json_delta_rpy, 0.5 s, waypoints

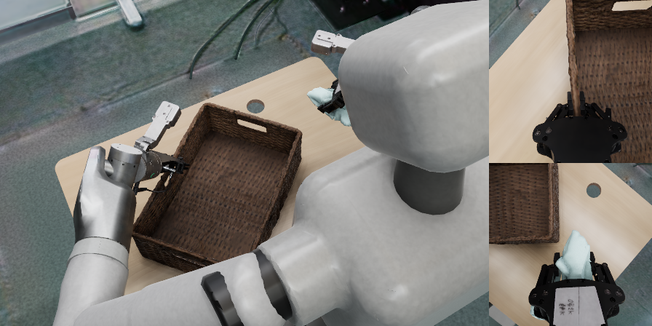R 419 -192 203, 39 36 -85, 67 -74 0, 43. L 491 162 106, 41 -49 -77, -77 -64 0, 9. Camera -159 295 1100, 48 -23 -84, -45 -89 -2

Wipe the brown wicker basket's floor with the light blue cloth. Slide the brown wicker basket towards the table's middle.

{"right": {"position": {"x": -34.5, "y": 45.1, "z": 24.6}, "rotation": {"roll": 1.4, "pitch": -2.0, "yaw": -7.6}, "grip": 0.01}, "left": {"position": {"x": -2.2, "y": -73.0, "z": 1.0}, "rotation": {"roll": -0.4, "pitch": -0.1, "yaw": -19.0}, "grip": 0.00}}
